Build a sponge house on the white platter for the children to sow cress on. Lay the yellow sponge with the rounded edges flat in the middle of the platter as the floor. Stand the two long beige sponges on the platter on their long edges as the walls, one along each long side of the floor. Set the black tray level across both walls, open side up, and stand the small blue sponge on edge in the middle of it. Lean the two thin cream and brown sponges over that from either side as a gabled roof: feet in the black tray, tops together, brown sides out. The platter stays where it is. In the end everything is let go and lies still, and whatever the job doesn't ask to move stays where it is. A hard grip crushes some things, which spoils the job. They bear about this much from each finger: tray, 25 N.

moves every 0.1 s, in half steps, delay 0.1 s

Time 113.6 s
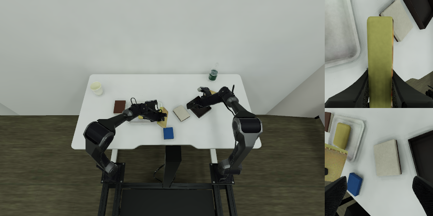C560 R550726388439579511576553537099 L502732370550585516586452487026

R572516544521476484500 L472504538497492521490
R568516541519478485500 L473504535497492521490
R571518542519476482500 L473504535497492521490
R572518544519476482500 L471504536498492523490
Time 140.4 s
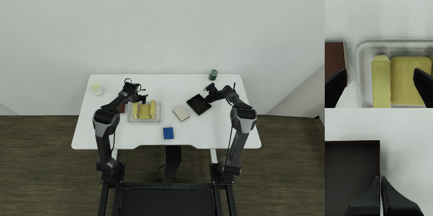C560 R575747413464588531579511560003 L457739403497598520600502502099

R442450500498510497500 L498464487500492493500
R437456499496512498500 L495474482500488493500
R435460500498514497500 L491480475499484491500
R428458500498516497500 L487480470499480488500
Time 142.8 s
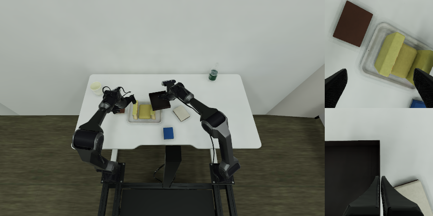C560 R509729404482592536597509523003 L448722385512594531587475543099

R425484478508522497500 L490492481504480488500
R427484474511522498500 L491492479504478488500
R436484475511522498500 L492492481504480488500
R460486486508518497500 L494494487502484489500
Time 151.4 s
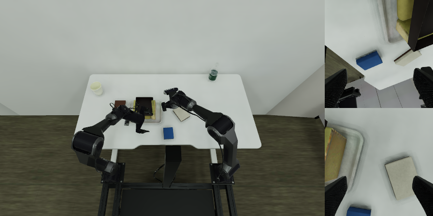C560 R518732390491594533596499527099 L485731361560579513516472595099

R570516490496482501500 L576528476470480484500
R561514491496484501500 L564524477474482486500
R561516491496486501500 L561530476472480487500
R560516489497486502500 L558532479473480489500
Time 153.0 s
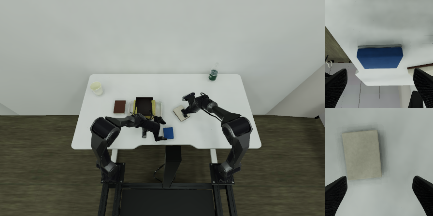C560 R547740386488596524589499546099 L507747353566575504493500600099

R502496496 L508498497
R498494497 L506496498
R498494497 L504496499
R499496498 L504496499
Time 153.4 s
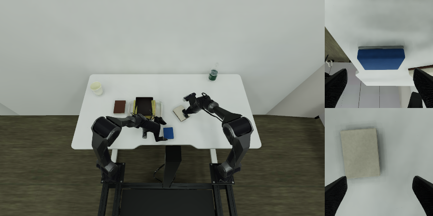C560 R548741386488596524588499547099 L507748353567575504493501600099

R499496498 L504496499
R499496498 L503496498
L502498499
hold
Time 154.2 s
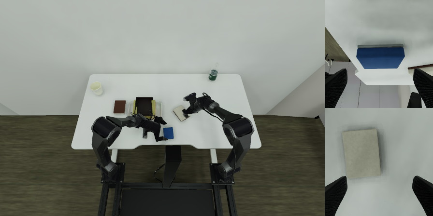C560 R547740385486596525588500547099 L508748353567574504493501600099

L505508504
L507510503
L506512501
L506512501
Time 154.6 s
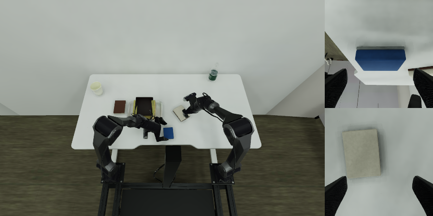C560 R547740385486596525588500547099 L508749353568573504492502600099

L506514501
L506514501
L504512502
L503514505
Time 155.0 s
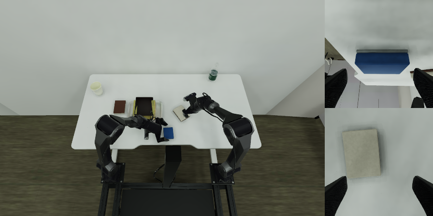C560 R547740385486596525588500547099 L510751353568573504492502600099

L503516505
L503514505
L503514505
L505514504
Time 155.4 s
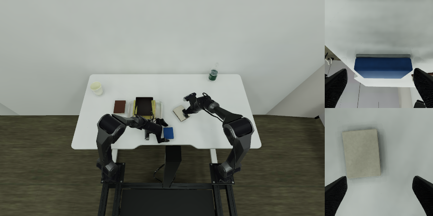C560 R547740385486596525588500547099 L510754353568573503492503600099

L503512505
L502508506
L500504507
L499502506
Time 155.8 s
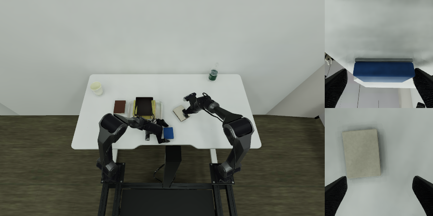C560 R547740385486596525588500547099 L511755353568573503492503600099

L499500506
L500500507
L500500507
L501500504
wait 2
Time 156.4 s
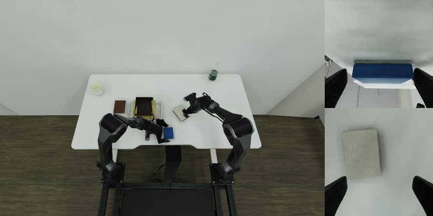C560 R547740385486596525588500547099 L511756353568574504492502600099

hold
hold
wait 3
L500500500500500500460
L500500500500500500460
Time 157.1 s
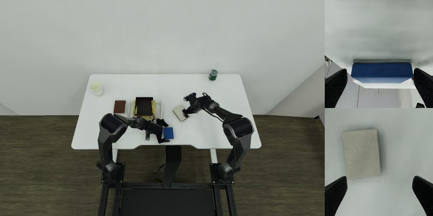C560 R547740385486596525588500547099 L511756353568574504492502600092

L500500500500500500460
L500500500500500500460
L500500500500500500460
L500500500500500500460
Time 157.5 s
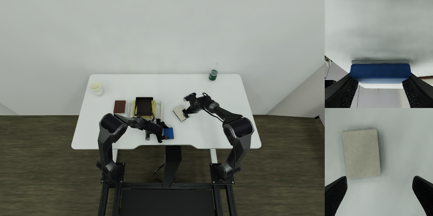C560 R547740385486596525588500547099 L511756353568574504492502600064

L500500500500500500460
R496500498 L498478501
R492502498499498498500 L498454504
R488502496 L494436506506504501490
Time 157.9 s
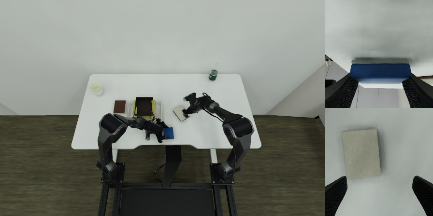C560 R547740385486596525588500547099 L511754353568574504491502600064

R485502496498496497500 L490430507509510503490
R479502494496494498500 L479446512518518509490
R481504496496494498500 L471464517526526514490
R482506495496494498500 L464478519530530516490
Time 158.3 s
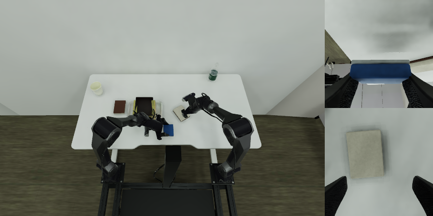C560 R545740385486596525588501548099 L510745355566575505499494600064

R484508494495494496500 L464484522533532517490
R487508494495494496500 L464484522533534517490
R487508494495496496500 L462484523534534516490
R488508496496496498500 L461484524535536517490
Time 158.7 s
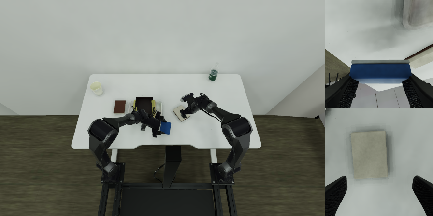C560 R543740384486596524587501550099 L505742359560580508517478596064

R488508496496496498500 L461482524535536517490
R488508496496496498500 L462478525534536518490
R488508496495496496500 L460476526534536518490
R489508495495496496500 L459472525535536520490
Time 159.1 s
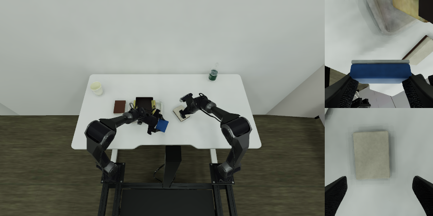C560 R542740384486596523586501551099 L500740363555583511538464585064

R489510495496496498500 L456468524535536520490
R491510497496496498500 L456464524534536523490
R491510497 L456462524534534523490
R491510497 L453460524534532526490
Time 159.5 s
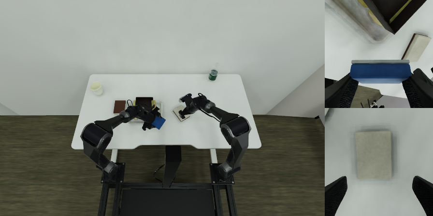C560 R541741384486597522586501552099 L494735366548586516557455568064

R489508498 L452460525534532526490
R490510499 L453456526535530527490
R490510499498496497500 L453454526536528529490
R490510499 L454452525537526531490
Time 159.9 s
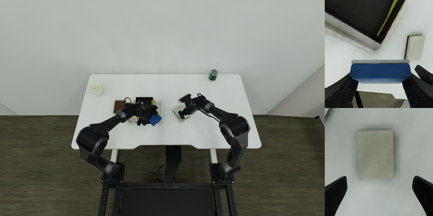C560 R541742383486597521585501552099 L488728370540588524574453549064

R491508501 L454452525536524533490
R493508500 L460452526536520533490
R494508502 L463454527535518535490
R492510503 L465458535535514535490
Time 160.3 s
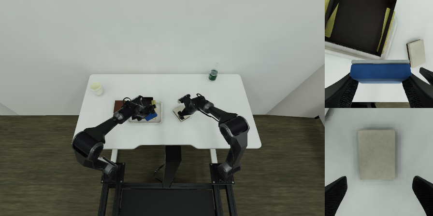C560 R540742383486597521585501553099 L482721374529589536587460529064

R492512503 L468462538536512536490
R492512503 L472470548538512535490
R491512504 L473476554539512534490
R492514506 L476484566539510534490
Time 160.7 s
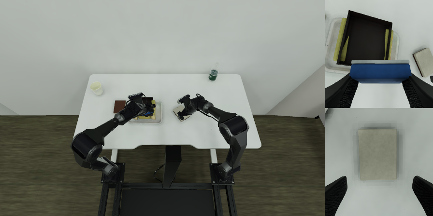C560 R540743383486597520585501553099 L477716380515585550596474515064

R493516504 L480496571539510534490
R495514503 L487502549527508523490
R495514503 L490508543522508519490
R494514502 L489514538518508517490
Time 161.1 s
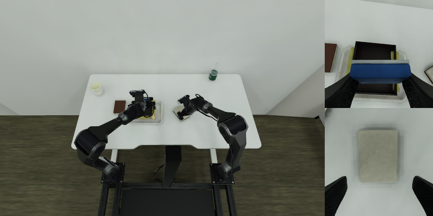C560 R539744383486597521585501553099 L475715389505576565599488507064

R496516501 L488518539518506517490
R496514501499498498500 L487516530513504513490
R496516501 L490518521508504509490
R496516498 L490520514504502507490
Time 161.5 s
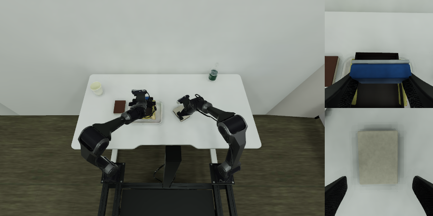C560 R539745384486597521585501553099 L474717394502570571600495502064

R496516498 L491524508
R496514498 L490524507502500503490
R498516497 L490522507
R498516497 L490522507502502503490
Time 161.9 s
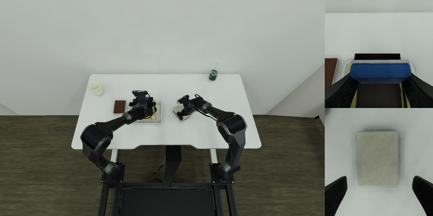C560 R539746384486597521585501553099 L474720396501569572600497501064

R498516497 L492520506
R497514495 L492514503
R497512495 L492510503
R497512495 L491506501
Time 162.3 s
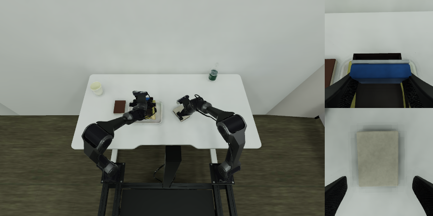C560 R539746384486597521585501553099 L474722396502568573600497500064

R497512495 L491506501
R498510497 L491506501
R499506498 L491506501
L493504500
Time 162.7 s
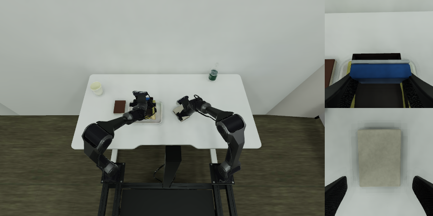C560 R538748384486597520584501554099 L474722397502568573600497500064

L496504501
hold
hold
hold
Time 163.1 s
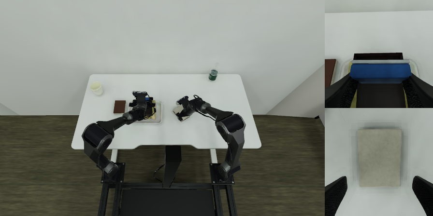C560 R538748384486597520584501554099 L474723397502568573600498500064

hold
R501506502 L497506499
R501512502497500499500 L496512498500498500490
R503510501 L496510498
R501512502 L497512499498498501490
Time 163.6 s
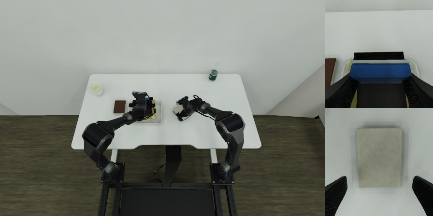C560 R539749384487597519584501554099 L473724396501568573600498500064

R499510503 L497512499
R501508504 L497510499
R501510504 L500512500
R499514503 L500514500
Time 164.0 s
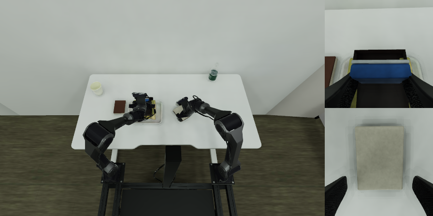C560 R538751384487597519584501554099 L473726396501569572600498501064

R499512503 L500510500
R501512502 L500512500
R499514503 L500512500
R499510503 L500512500
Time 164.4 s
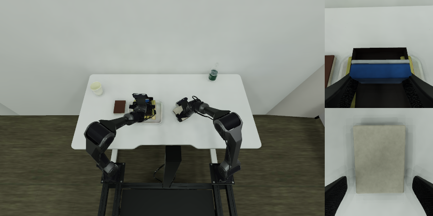C560 R538753384487597519584501554099 L473728396501569572600498501064

R499512503 L500512500
R501514502 L498514501
R500512500 L498510501
R500506500 L498506501
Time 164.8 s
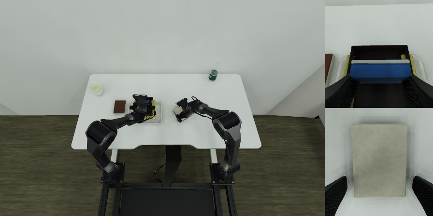C560 R538755384487597519584501554099 L473730396501569572600498500064

hold
hold
hold
R500498500501500502460 L500502500501498502536
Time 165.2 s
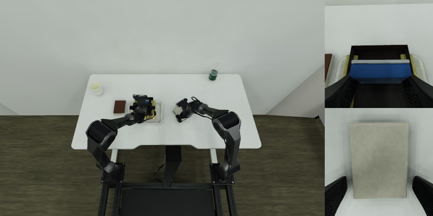C560 R538756384487597519584501554099 L473730396501569573600498500064

R501498502501500502460 L500502500501498502536
R501498502501500502460 L497500499501498502529
R498498501498500501460 L497498499501500502509
R498498501498500501460 L497496499
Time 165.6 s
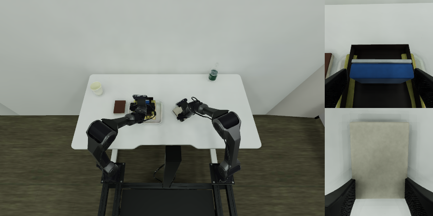C560 R538756384487597519584500555065 L473731396501569572600498501099

R500498500500500500460
R500498500500500500460 L498496501
R501480502 L501476487
R501462502 L502456474
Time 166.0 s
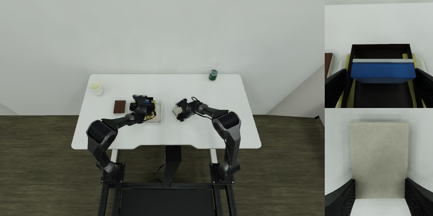C560 R538756384487597519584501555065 L472731396500569573600499501099

R500440500504498502490 L507436460498500497500
R498422501508498504490 L510428450494498494500
R496434501519494507490 L526442449485494484500
R492452496525490510490 L544454454476490475500
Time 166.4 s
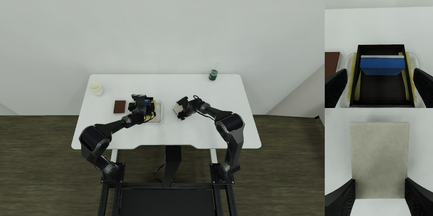C560 R538748384485597521583501555065 L473722390500570572600498502099

R492472491528486510490 L556468461470486469500
R489482491531484511490 L562474464468486466500
R486484490534484511490 L563478468465488465500
R483482489537484512490 L564484470464490464500
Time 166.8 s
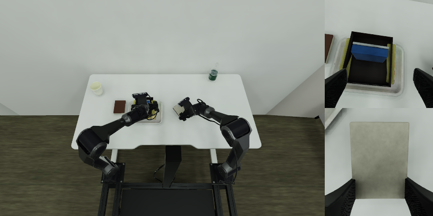C560 R538744382479592533580497561065 L479717384505580560598484513099

R483482489537486512490 L563488472464490464500
R483482489538486511490 L561488476464490464500
R482482488538486511490 L559486480462490465500
R482480488538486511490 L557484481462490465500
